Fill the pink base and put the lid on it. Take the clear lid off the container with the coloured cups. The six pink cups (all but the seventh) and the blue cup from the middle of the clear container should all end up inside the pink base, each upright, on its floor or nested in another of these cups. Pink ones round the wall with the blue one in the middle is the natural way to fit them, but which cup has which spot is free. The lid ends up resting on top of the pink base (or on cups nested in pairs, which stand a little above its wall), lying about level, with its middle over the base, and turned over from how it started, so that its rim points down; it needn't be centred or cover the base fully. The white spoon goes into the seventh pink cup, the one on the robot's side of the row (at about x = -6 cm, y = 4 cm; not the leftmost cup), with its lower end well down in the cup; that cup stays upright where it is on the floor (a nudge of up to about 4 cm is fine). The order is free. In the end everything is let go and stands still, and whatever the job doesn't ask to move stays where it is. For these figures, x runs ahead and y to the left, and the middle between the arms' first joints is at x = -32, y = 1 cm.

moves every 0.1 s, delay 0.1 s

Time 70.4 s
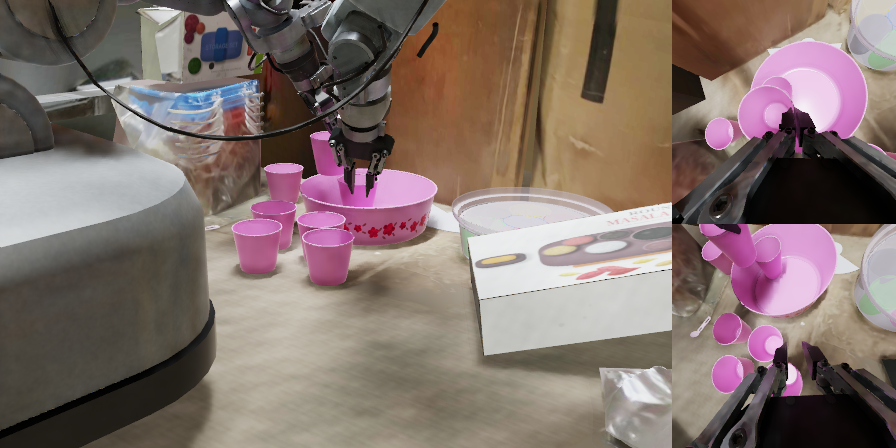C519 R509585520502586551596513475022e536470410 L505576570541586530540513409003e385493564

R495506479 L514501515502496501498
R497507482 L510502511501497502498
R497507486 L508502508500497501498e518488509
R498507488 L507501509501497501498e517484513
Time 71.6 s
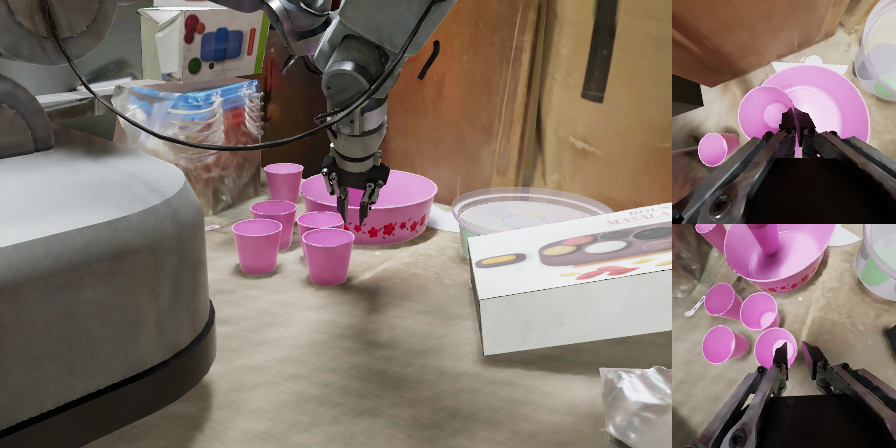C519 R506591506500586552596514476022e534469402 L516577576538586534548513413003e402485569

R501501498 L497500505e505490507
L496499507
L495501506
L497501504
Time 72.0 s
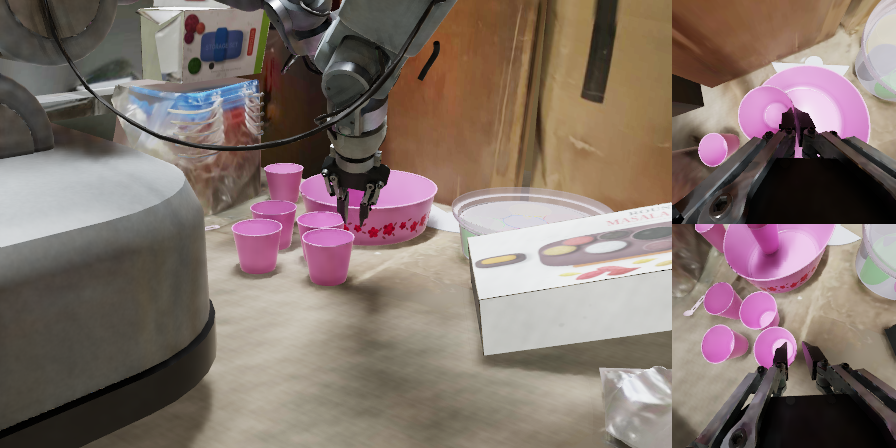C519 R506591506500586552596514476022e534469402 L516577576538586534549513414003e403484570

L499500503
L499499502
hold
hold
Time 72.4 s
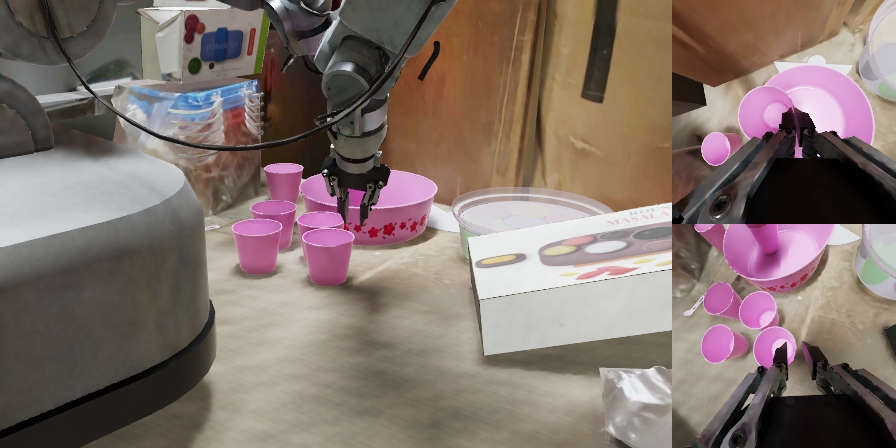C519 R506591506501586552596514475022e534469402 L515577577537586535549514414003e403483570

hold
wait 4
R500507501 L502511502
R500513501 L503520504
R498514500 L501524504
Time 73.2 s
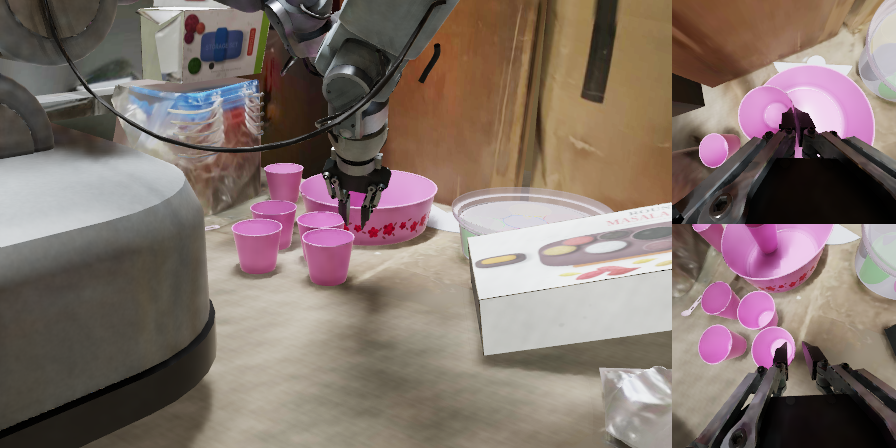C519 R507593506501586552596514475022e534470402 L517580577538586535549513414003e404483570

R499508500 L500515503
R499506500 L500511501e509495501
R499506501 L500511501e509495501
R498507501 L500511502
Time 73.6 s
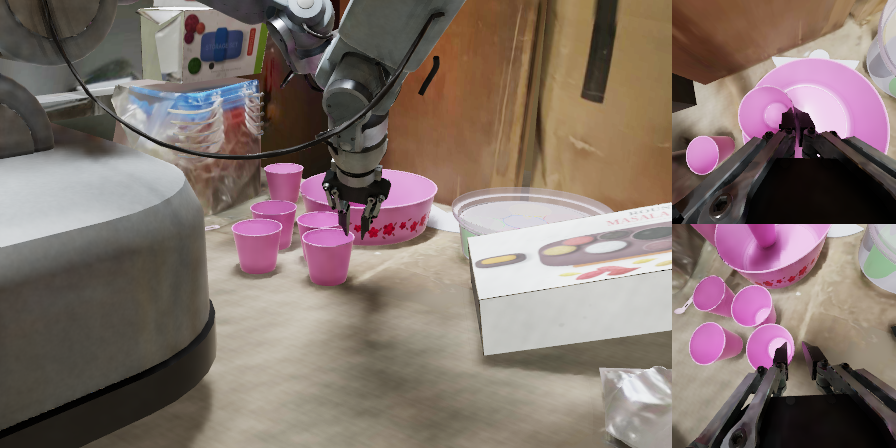C519 R507596506501586552596514475022e533472404 L517585578538586535549513414003e407484569

R498505501 L500510501
R498504501 L500509500
R498504501 L499509499
R498505501500499500500 L499509500
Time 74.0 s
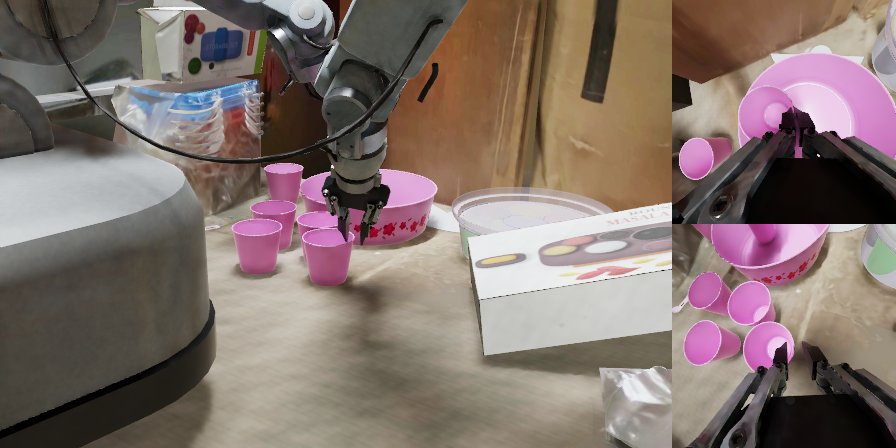C519 R507598506501586551596514475022e533473404 L517589578538586535549513414003e408484568

R499505501 L500509500e507498499
R499503501 L500506500e506497500
hold
R498499501
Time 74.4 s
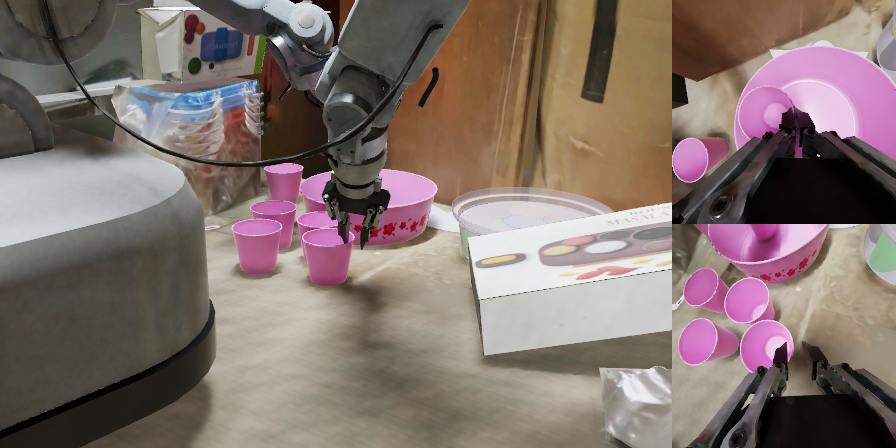C519 R507600506501586551596514476022e533474405 L516591578537586535549514414003e409483568

R498499501
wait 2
R499500501500500500477 L500500500500500500522
R499500501500500500477 L500499500500500500522
R500499500500500500486 L500499500500500500518
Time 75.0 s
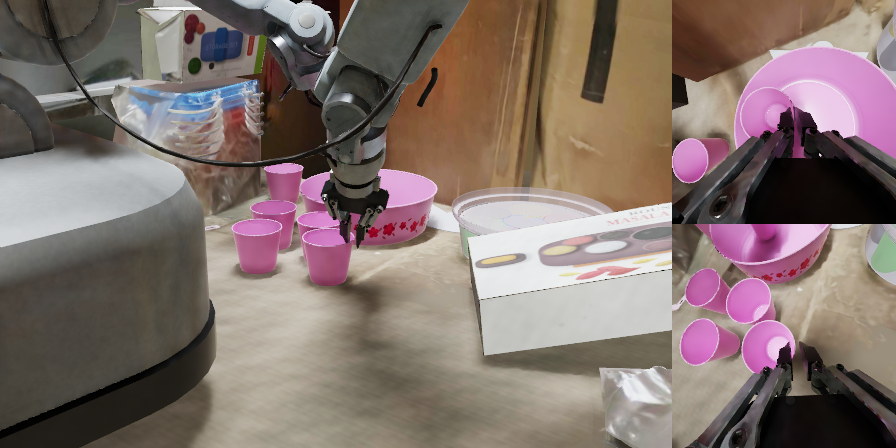C519 R506600506500586552596514476004e533474405 L517591578537586535549514414019e409483568

L500499500500500500505
hold
hold
R501482500 L496487504501497500500
R501465500 L491475508501494500500e492491510
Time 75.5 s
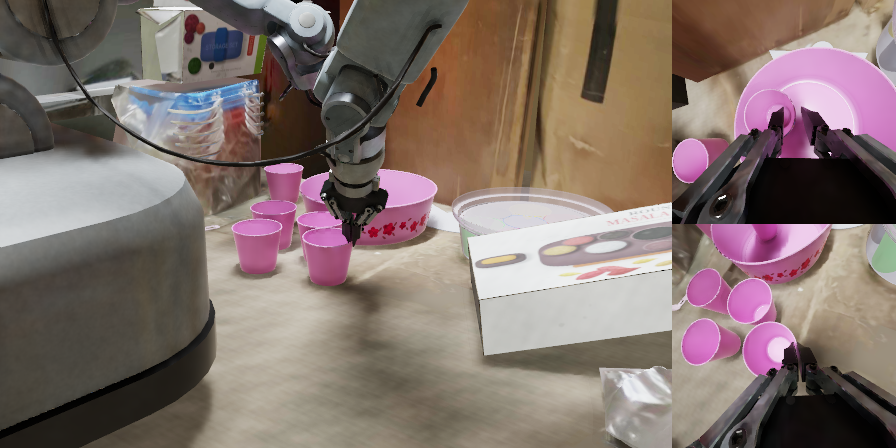C519 R506598505501586551596513476004e533472404 L515589579536586536551515415024e409483569

R501456506 L491477510501492498500
R500458508 L490486511502490498500
R501460508501499500496 L485495510501489499500
R500473506 L490497506500493499500
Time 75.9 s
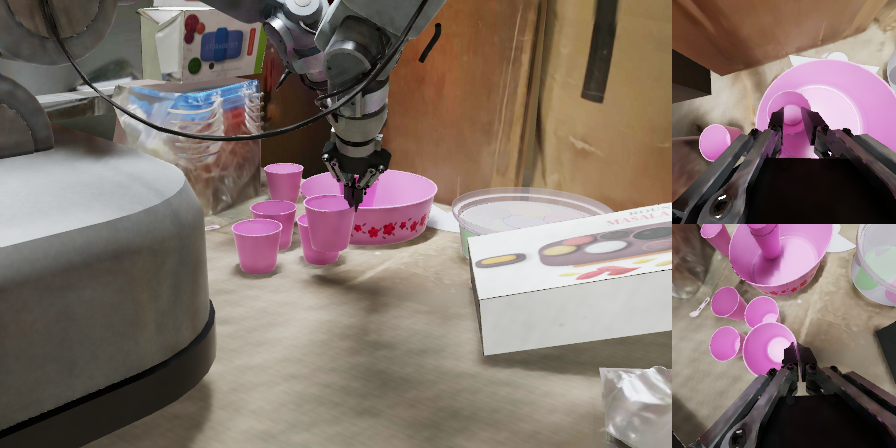C519 R507582506500586551596513476004e535466400 L511583583532584543562515423024e406482571

R506481517501497500496e500499500 L490499509501493498500
R511484526500495500496e502502508 L487500511502490498500
R517481535501495500496 L483502512501489499500
R512488523 L490502506500494499500
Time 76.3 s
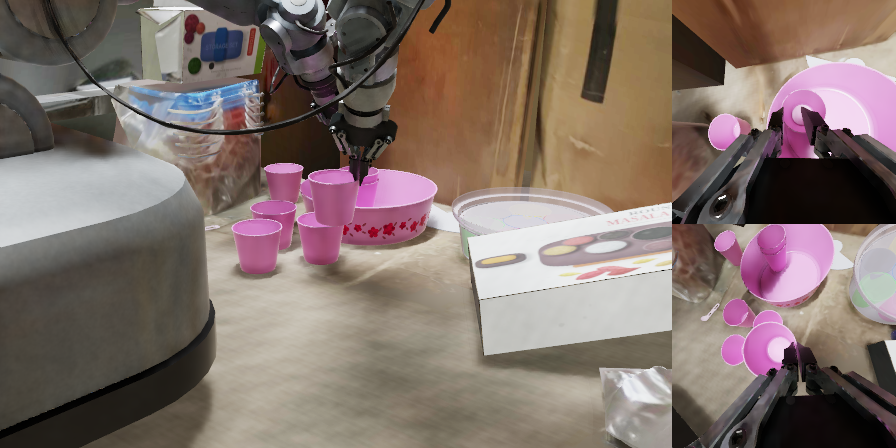C519 R509575514497586550597514483004e536464401 L506582588528583548572515432024e403484570

R514496523501497499496 L490501508501493499500e494508495
R513502527500495500496 L487501511502490499500
R519501536501494499496 L485502512501489499500
R517500525501496499496 L491502508501493499500
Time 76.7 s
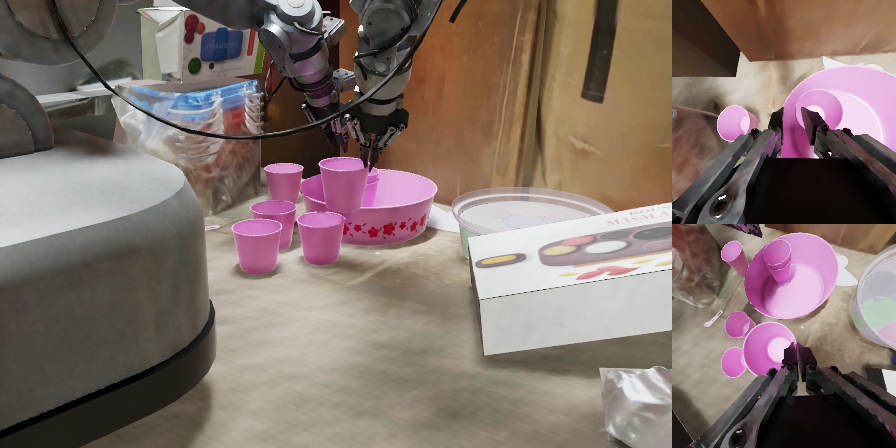C519 R514575525493586551598514490004e538465409 L501582592523582553580515441024e401486568

R516501524500497499496 L490502509501493499500
R516503529500495500496 L485503512501491499500
R519501536501494500496e507496536 L483503515502489499500
R518501523500497499496e507492527 L487503511501492499500
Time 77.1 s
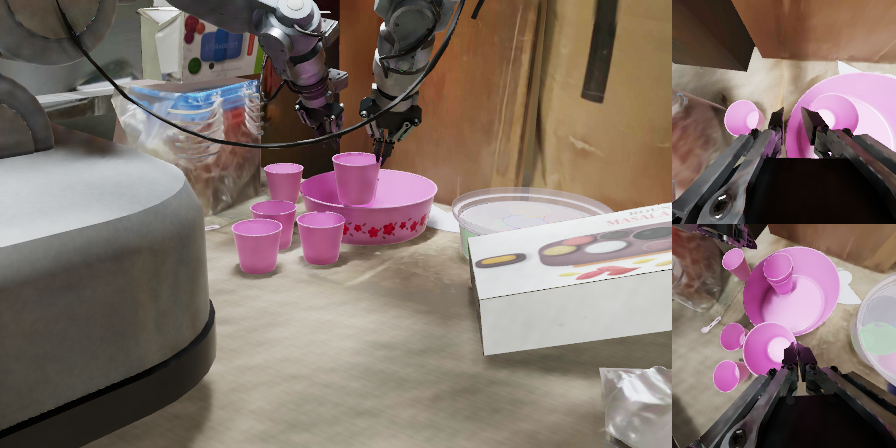C519 R518576534490586550599515496004e540466417 L497583595519580556585515450024e400487568

R517501523500496499496 L486506512501493499500
R514503527500494500496 L482508516501491499500
R518501531500495499496 L478510518501491500500
R517501524500497499496 L482508515501493500500e493508494
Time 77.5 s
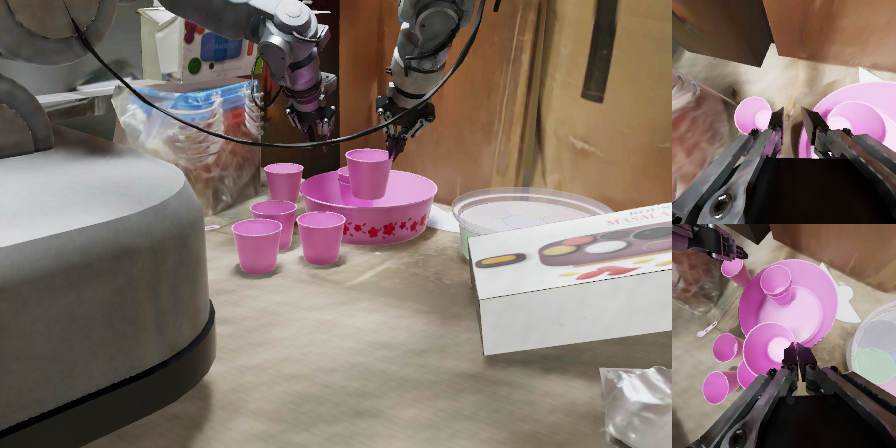C519 R524576546486586550599514504004e541465430 L491585601513579560591514461024e398489566

R514501519500497499496 L486508511501495500500e493507495
R511502515e502492522 L489509509500497500500
R509501514500498500496e502490520 L491507508
R507500510 L492506508
